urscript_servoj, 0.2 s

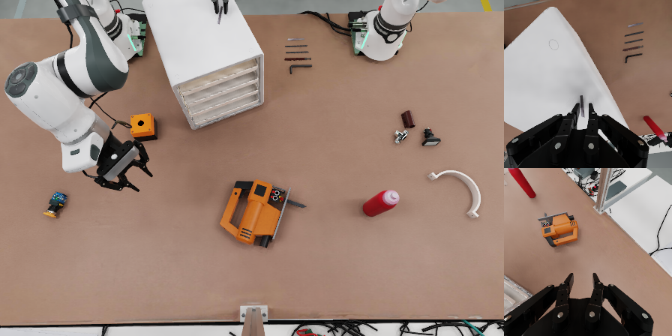R joints 4 12 15 -114 14 145 -44, 630 -281 257, 23 30 -93, 79 -61 0, 45. L joints -54 12 -39 -104 30 110 87, 100 -78 312, 34 1 -94, 14 99 7, 23. Camera 868 15 1010, -34 -1 -94, 1 100 -1
servoj([0.0635, 0.2177, 0.2642, -1.9930, 0.2448, 2.5235, -0.7756]) # right
rq_move(126) # right
servoj([-0.9402, 0.2166, -0.6769, -1.8144, 0.5247, 1.9215, 1.5116]) # left
rq_move(191) # left

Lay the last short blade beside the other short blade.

servoj([-0.9490, 0.2322, -0.6736, -1.8105, 0.5393, 1.9347, 1.4760]) # left
rq_move(190) # left
